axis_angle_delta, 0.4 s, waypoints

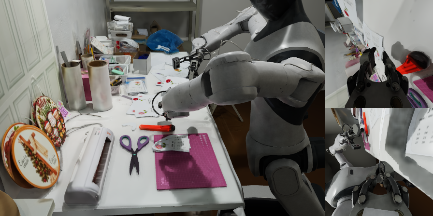R 338 -285 75, 12 89 -44, 0 -44 -90, 2. L 427 33 58, 28 -77 -57, -20 54 -82, 17. Camera 278 1025 631, 14 -86 -49, -99 -16 0

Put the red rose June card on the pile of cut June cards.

right position: 5.6 -6.5 -0.4; rotation: -0.01 0.42 -0.91 7.3; gripper: 0.0
left position: 0.5 -1.9 -1.4; rotation: -0.19 0.17 -0.97 0.1; gripper: 1.3
